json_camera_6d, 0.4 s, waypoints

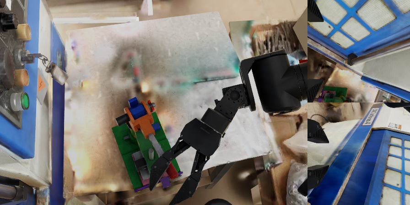R 22 194 814, -55 83 6, -81 -55 21, 46. L -209 256 449, -32 -10 94, 81 -55 21, 108. Camera 1039, 0 -37 -93
{"right": {"position": [0.022, 0.194, 0.814], "rotation": [-0.212, -0.065, -0.975, -0.805, -0.554, 0.212], "gripper": 0.046}, "left": {"position": [-0.209, 0.256, 0.449], "rotation": [-0.493, -0.832, -0.256, 0.810, -0.546, 0.213], "gripper": 0.108}}

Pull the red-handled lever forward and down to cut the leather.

{"right": {"position": [0.025, 0.198, 0.824], "rotation": [-0.229, -0.063, -0.971, -0.804, -0.550, 0.225], "gripper": 0.044}, "left": {"position": [-0.209, 0.256, 0.449], "rotation": [-0.493, -0.832, -0.256, 0.810, -0.546, 0.213], "gripper": 0.108}}
